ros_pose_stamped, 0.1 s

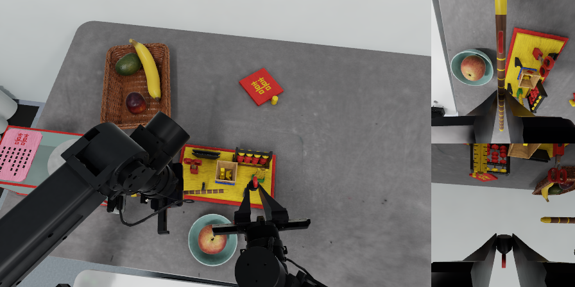R 275 -58 230, 93 17 -34, -18 98 -1, 19. L 259 89 207, 4 -25 -97, 99 16 0, 7. Camera 144 5 765, 38 4 -92, 11 -99 0
right_pose: {position: {x: 0.2755, y: -0.0581, z: 0.2303}, orientation: {x: -0.077, y: 0.814, z: 0.049, w: 0.573}}
right_gripper: {position: 0.0193}
left_pose: {position: {x: 0.2591, y: 0.0887, z: 0.2070}, orientation: {x: 0.643, y: 0.755, z: -0.083, w: 0.099}}
left_gripper: {position: 0.0071}

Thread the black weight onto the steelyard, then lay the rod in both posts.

right_pose: {position: {x: 0.2763, y: -0.0610, z: 0.2035}, orientation: {x: -0.069, y: 0.807, z: 0.046, w: 0.584}}
right_gripper: {position: 0.0062}
left_pose: {position: {x: 0.2590, y: 0.0887, z: 0.2067}, orientation: {x: 0.643, y: 0.755, z: -0.084, w: 0.099}}
left_gripper: {position: 0.0000}
